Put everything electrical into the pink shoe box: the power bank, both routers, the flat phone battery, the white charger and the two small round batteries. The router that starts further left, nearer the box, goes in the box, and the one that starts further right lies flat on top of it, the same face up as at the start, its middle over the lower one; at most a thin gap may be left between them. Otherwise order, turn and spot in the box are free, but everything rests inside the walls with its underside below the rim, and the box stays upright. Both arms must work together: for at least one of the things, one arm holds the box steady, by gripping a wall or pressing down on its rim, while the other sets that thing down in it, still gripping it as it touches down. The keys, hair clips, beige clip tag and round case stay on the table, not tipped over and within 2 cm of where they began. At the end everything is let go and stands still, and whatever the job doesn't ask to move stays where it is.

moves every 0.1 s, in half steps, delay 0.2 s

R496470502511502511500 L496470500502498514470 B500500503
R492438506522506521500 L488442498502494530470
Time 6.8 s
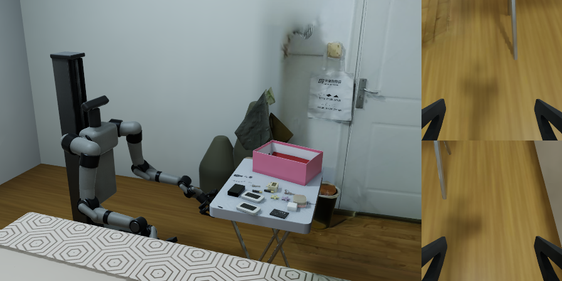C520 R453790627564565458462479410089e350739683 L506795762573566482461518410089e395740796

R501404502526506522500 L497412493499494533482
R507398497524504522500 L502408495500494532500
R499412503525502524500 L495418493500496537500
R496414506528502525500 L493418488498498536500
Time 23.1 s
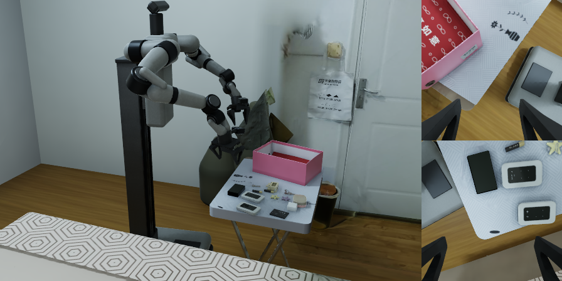C520 R516665639516597520577500436089e434576614 L535659741514586451404501474058e474580821

B519501504
B519501504
B519501505
B519500505
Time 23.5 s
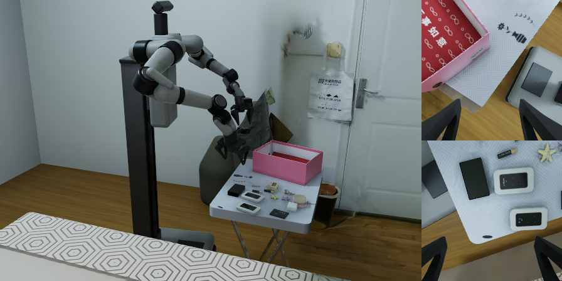C520 R521665638516597520577500436089e439576613 L540659741515586451404501473058e477580820

B520500505
B520500505
B520500505
B520500505
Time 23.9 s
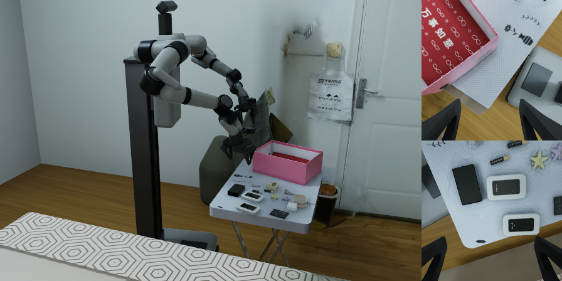C520 R527665638516597520578500437089e445576612 L544659741515586451404501472058e481580820

B519501504
B519501504
B519501505
B519500505
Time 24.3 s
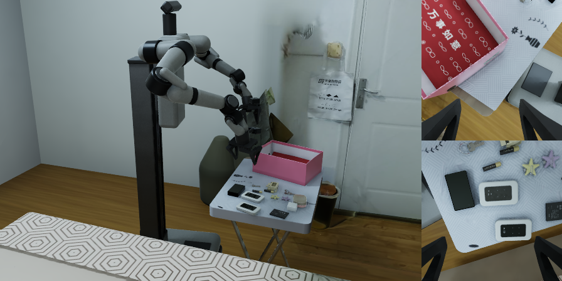C520 R533665638516597520578500438089e452576611 L549659741516586451404501471058e486580819

B520500505
B520500505
B520500504
B520500505
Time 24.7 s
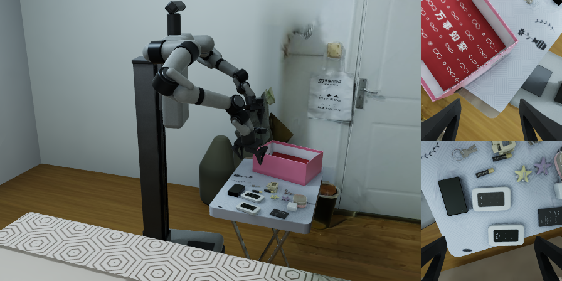C520 R539665638516597521579500439089e458576610 L554659741516586451405501470058e489580818

B519500505
B519501504
B519501505
B519501505
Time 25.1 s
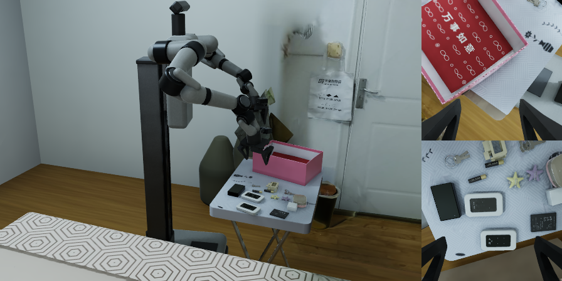C520 R544665638515597521580500439089e463576609 L558659741517586452405501469058e493580818

B520500505
B520500505
B520500504
B520500504
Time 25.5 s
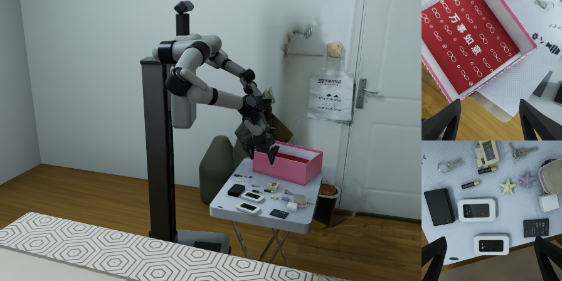C520 R549665638515597521580500440089e469576609 L563659741517586452405501468058e497580818

B519500505
B519500505
B519501505
B520501505
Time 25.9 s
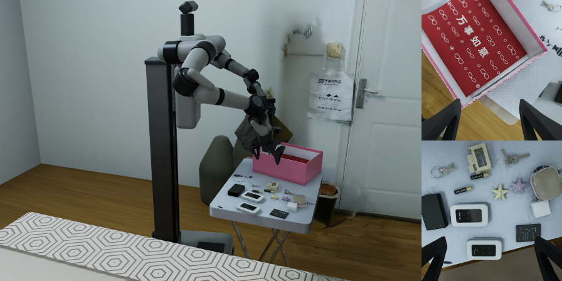C520 R556665638515597521581500441089e476576608 L568659741518586452406501467058e501580817

B520501505
B520500505
B520500504
B514500503
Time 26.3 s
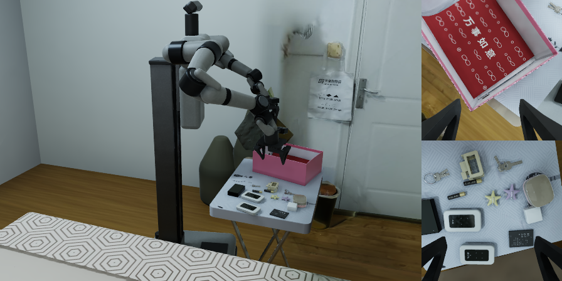C520 R562665638515597521581500442089e481576607 L573659742518586452406501466058e505580817

B509501502
hold
hold
hold
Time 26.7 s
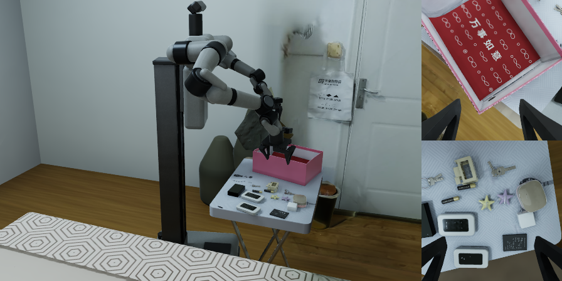C520 R564665638515597521582500442089e485576607 L575659742518586452406501466058e507580816

hold
R488504503498484502487 L496508499498516500471
R478510505498468502487 L492518499498532500471
R470516504496460502493 L490526503498538500483
R474514499496462500500 L492522501496538499500
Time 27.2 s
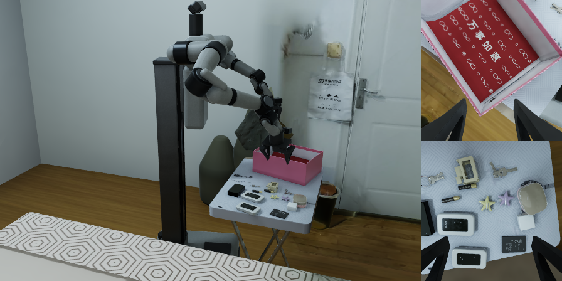C520 R563667640512597523588501452076e484575607 L574661742513586450403500476028e507581816

R472516501496462502500 L494520501496538499500
R470518502497462504500 L492522501498538500500e511510491
R470518500494462503500 L492520499498540500500e513516488
R470518500494462503500 L496516498496540500500
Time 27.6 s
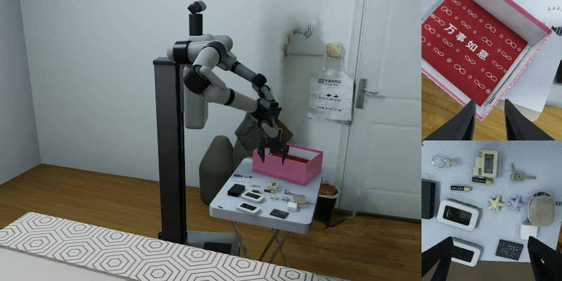C520 R559669641506597523598499478076e483573606 L572666742498584446400500503029e508583815

R468520502496460502500 L498516498496538500500
R470520500496460502500 L498520498496538500500
R468520500496462502500 L498518496496538498500
R468518500496462502500 L498518496496538498500
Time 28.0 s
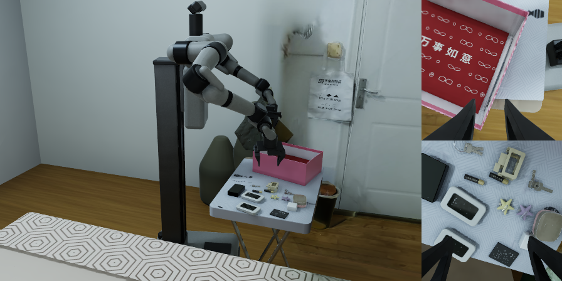C520 R554672642500598520600499506076e483573606 L570671743482583447405499532029e510588812

R470518500494462501500 L498518498496538500500
R470520500494462501500 L498518498498538500500
R470520502496462500500 L502508496498522500500
R472522501496462500500 L505498491498508500500
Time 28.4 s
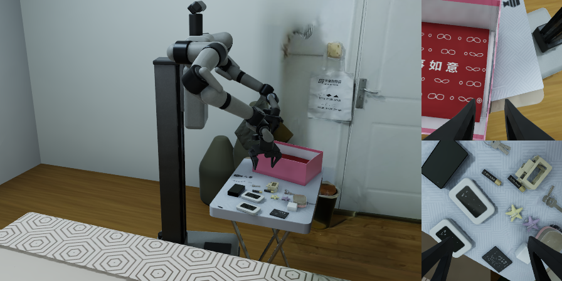C520 R549675643495599516594499534076e482574606 L568675744468582453417499556029e513594808

R472522501496462500500 L503496496
R474522503498462500500
R476524503498462500500
R480526502496462498500
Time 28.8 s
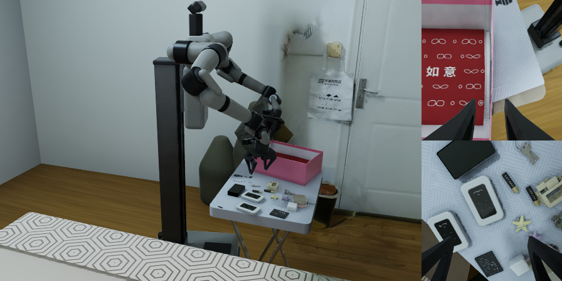C520 R543679643492599512581500558076e482576607 L569675743466582453419500559029e514596805

R488528503496462498500
R494528503498462498500
R498530500500476500500
R504526500500492498500
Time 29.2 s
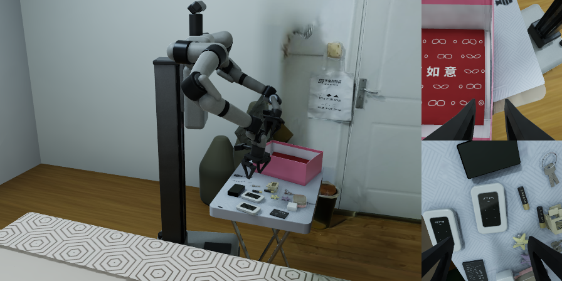C520 R540686643489599507561501580076e482582609 L569675742466582453419500559029e514596805

R504522500
R502518502500498500500
R502516500
R504514498
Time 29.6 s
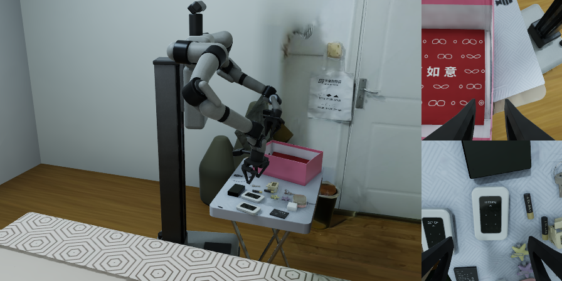C520 R540690643489599507558501581076e482586610 L569675742466582453419500559029e514596805

R502514498
R502516498500498498500
R502510500
hold
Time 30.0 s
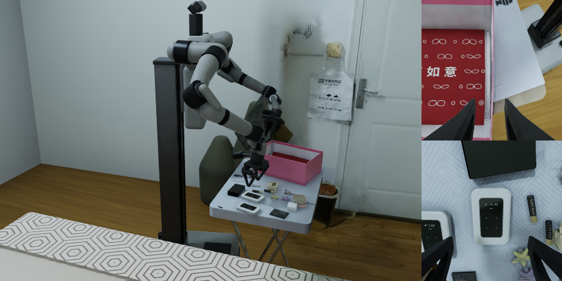C520 R540693643490599506558501582076e482588611 L569675742466582453419500559029e514596805

R504498498
R504498498
hold
hold
hold
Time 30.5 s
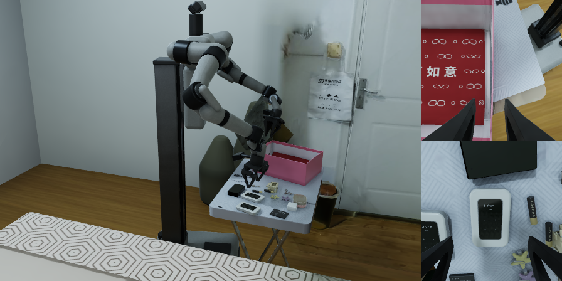C520 R540693643490599506557501582076e482590612 L569675742466582453419500559029e514596805

hold
R500530500 L498516502
R500560500 L498534502
R495554505 L498534500
R495546513 L497534494
R503546508 L500538496
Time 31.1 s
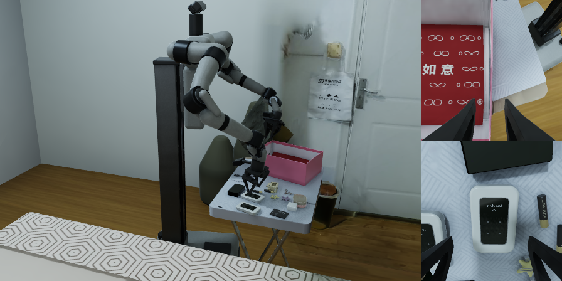C520 R539703642489599506557501582076e483596615 L569681743465582454420499559029e515599803

R504536502 L500538498500498498489
R503516508 L500532498498498498489
R505502505502500500468 L502518498498498498485
R504498502500500500468 L502506498500498498492
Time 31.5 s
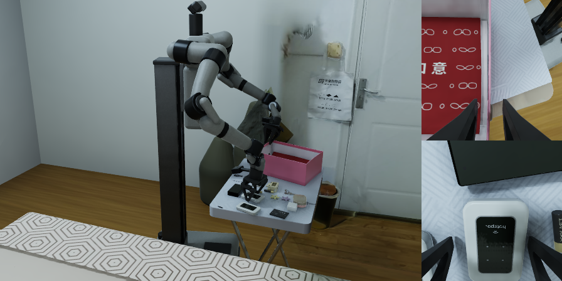C520 R539709643490599506557501582070e483601618 L568687743465582454420500559016e515602800

R502498498500500500480 L502500498500498498495
R502496498500500500491
R502496498500500500491
R502496500500500500491
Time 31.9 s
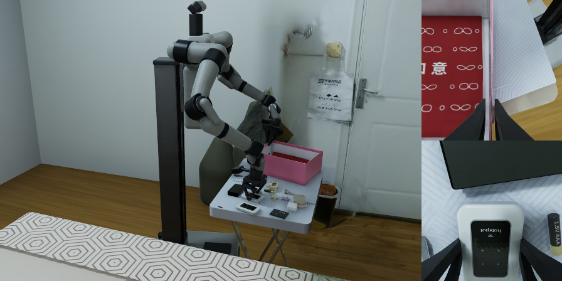C520 R539709643489599507557501582054e483601618 L569687743466582453420500559009e515603800

R502472500 L500500500500500500491
R502454500 L502500502500500500491
R502458498
R499468492
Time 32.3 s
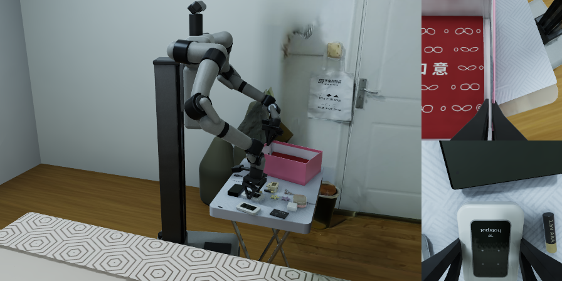C520 R541704644490599507557499582054e483599617 L568688743466582453419501559003e515603800

R494470499
R494472503
R498476498
R498480498
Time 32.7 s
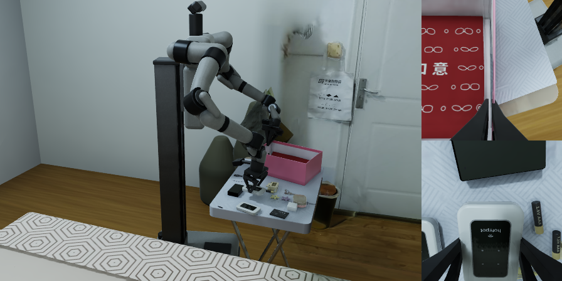C520 R541698643490599507557500582054e483594614 L569688743466582453419500559003e515603800

R496482500
R498482500
R498484500
R498484500
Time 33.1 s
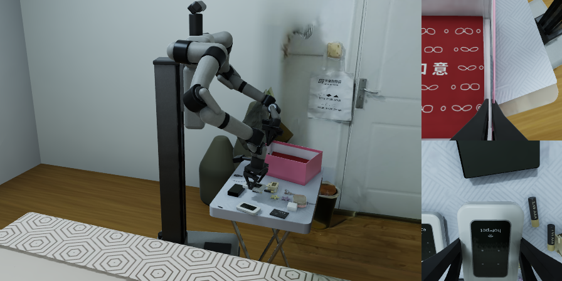C520 R540695643490599507557500582054e482591612 L569688743466582453419500559003e515603799

R496490502
R496496500
R496498500
hold
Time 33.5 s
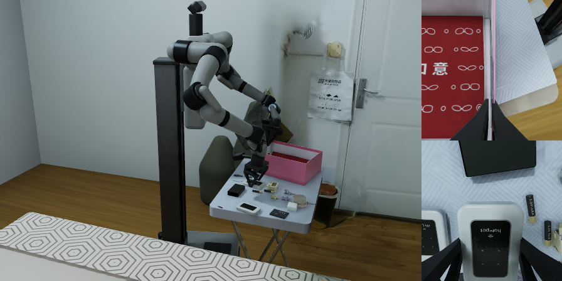C520 R540694643490599507557500582054e482590612 L569688743466582453419501559003e515603799

hold
R498498502
R498498502
hold
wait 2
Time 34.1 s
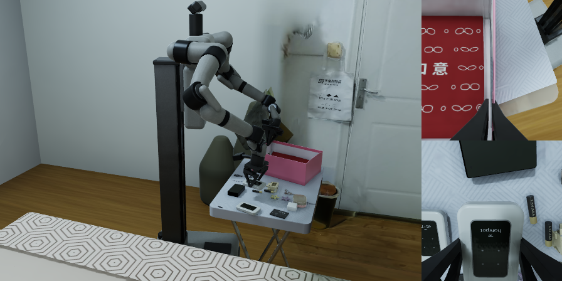C520 R540694643490599507557500582054e482589611 L569688743466582453419501559003e515603799

hold
R521482520500516500490
R541462539500532500490
R557448554500538498490
R557450552500538498490
R553454554502538500490
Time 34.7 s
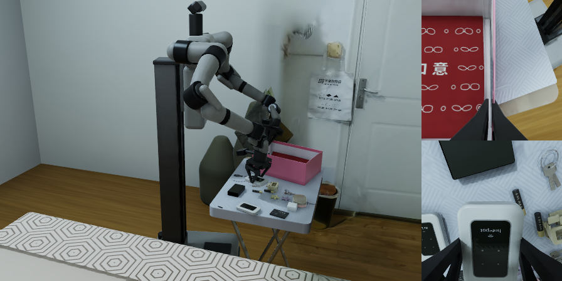C520 R548687649491599507574502567054e483590612 L569688743466582453419501559003e515603799

R551454556502538500490
R553456554502538498490
R553460556502536498490
R535476540502524500490
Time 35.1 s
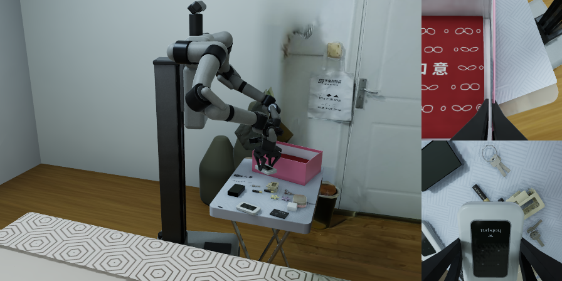C520 R557679658493599509588502547054e485593614 L569688743466582453419501559003e515603799

R540480544502522498490
R548480547500530498490
R543482539502524498490
R546484543502522496490
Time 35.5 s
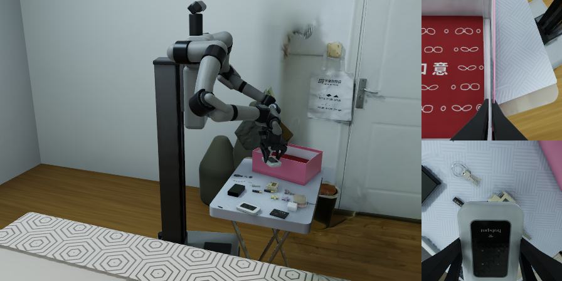C520 R565675668495599511596502526054e490600619 L569688743466582453419501559003e515603799

R551492542500530498490
R543494541502524498490e542516533
R546490547502524498490e549510534
R555492542498532496490
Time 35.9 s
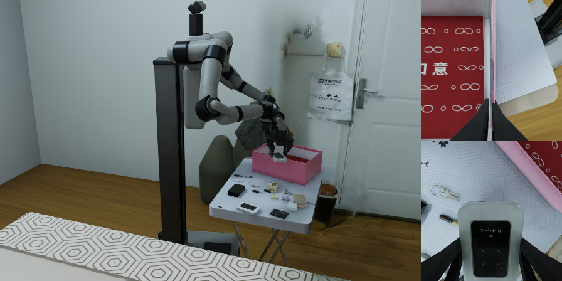C520 R571674675497599512599502511054e495605626 L569688743466582453419501559003e515603799

R549494538500524496490
R546492551502522498490
R552496548500530498490e557504554
R545496539500524498490e551494540
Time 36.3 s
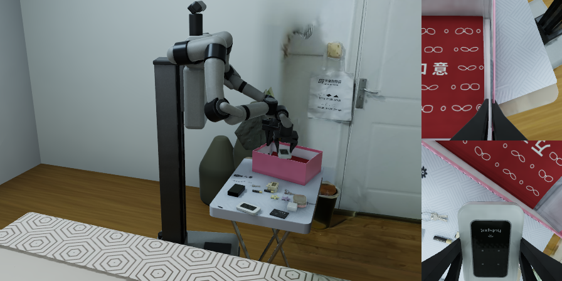C520 R580673682499599512600502492054e504608634 L569688743466582453419501559003e515603799

R550490546502522496490
R558494545500532496490
R545496541500524496490
R544504545502524496490
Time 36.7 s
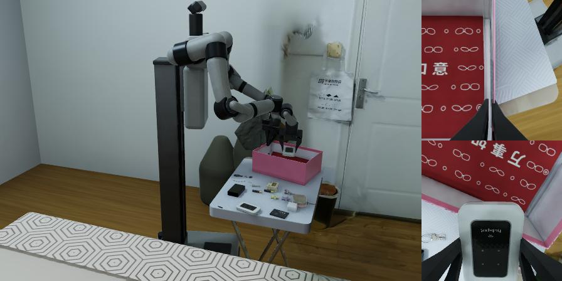C520 R589675690501599511595503470054e514609645 L569688743466582453419501559003e515603799

R552520544500532496490e540504578
R538522534500526498490e530502563
R524532531504522498490
R524548517502530498490
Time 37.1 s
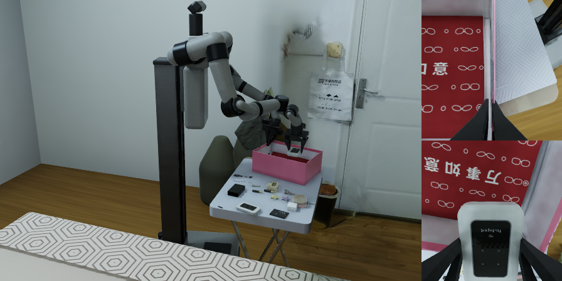C520 R596679697504599510589501454054e519611658 L569688743466582453419501559003e515603799

R505554509500526502490
R492558513500512502490
R501556506
R504556498
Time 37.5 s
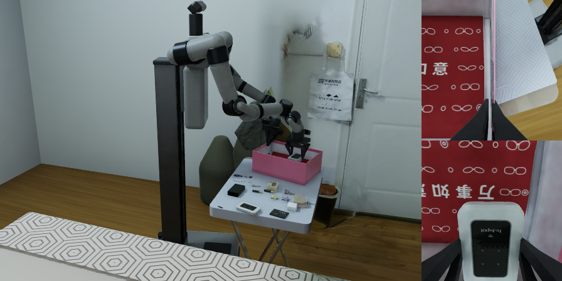C520 R597689698505599510582501442054e520614667 L569688743466582453419501559003e515603800

R498544500500502500490
R498534504
R502528504
R504524502
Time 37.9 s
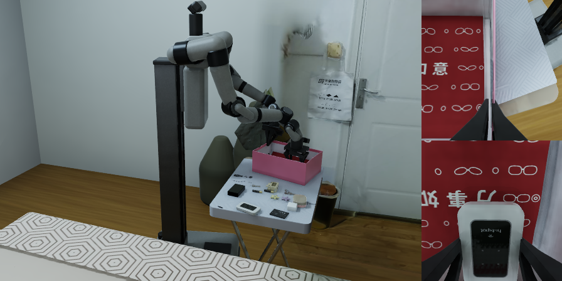C520 R596698698504599510581502441054e520615671 L569688743466582453419501559003e515603800

R502520502
R502518502
R502514502
R502514502
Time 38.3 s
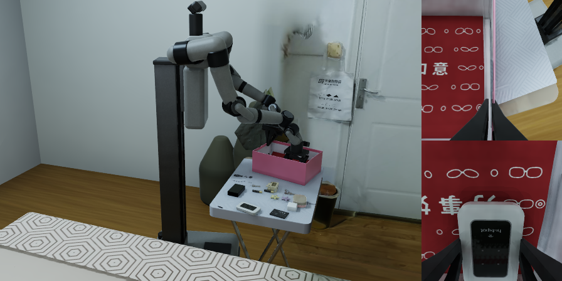C520 R597702698505599510581502441054e520615674 L569688743466582453419501559003e515603800

R502510502
R502510502
R504510502
R502506500500498498523
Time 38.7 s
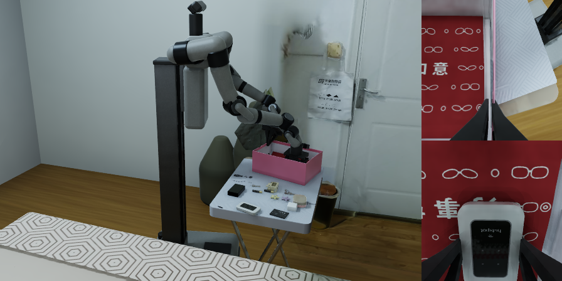C520 R597704698505599510581502441054e521614675 L569688743466582453419501559003e515603800

R500504500500498498523
R498502500500500498517
hold
hold
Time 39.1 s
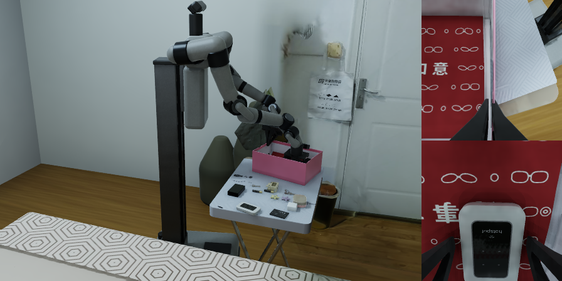C520 R598704698506599511581501441074e521614676 L569688743466582453419501559003e515603800

hold
hold
hold
hold
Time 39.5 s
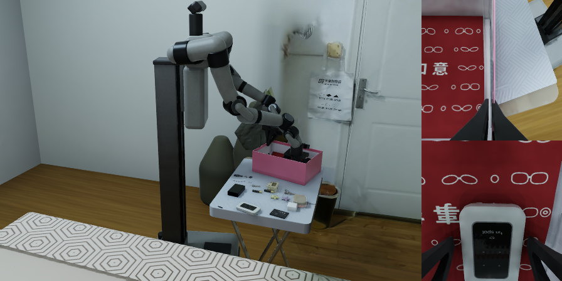C520 R597705698507599511581501441074e521615675 L569688743466582453419501559003e515603800

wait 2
R502484500
R502468500
R500438500
R498420498
R495404489500490502500
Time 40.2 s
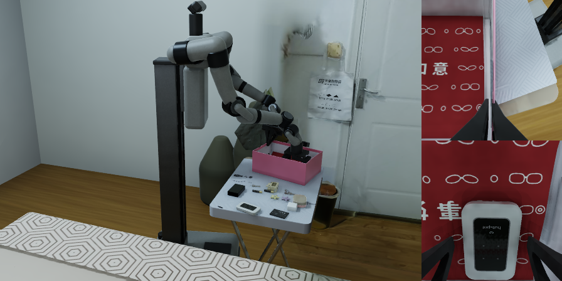C520 R597697699507599510581500442074e519614670 L569688743466582453419501559003e515603800

R491396479498480502500
R479420456496476502500
R466450440496474500500
R461474440496476502500
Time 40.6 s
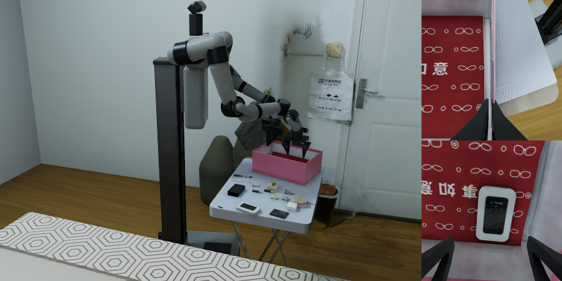C520 R596680697506599510588500452074e517613659 L569688743466582453419501559003e515603799

R451492442497474504500
R451498444498472504500
R455498447498474502500
R451504442498476504500e465468432
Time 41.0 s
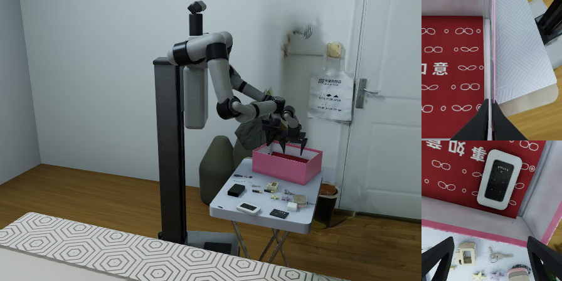C520 R588676686505599509595498470074e512609643 L569688743466582453419501559003e515603799

R447504442498474504500e463462430
R455500441496474502500
R459496441496474500500
R455498441498474500500
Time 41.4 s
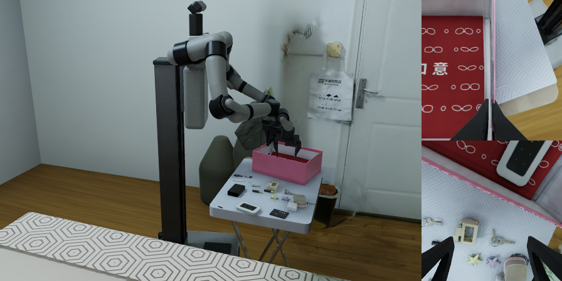C520 R578677674501600507600500491074e503602628 L569688743466582453419501559003e515603799

R455500441498476502500
R452502437496476502500
R453498441498474500500
R457498445498476500500
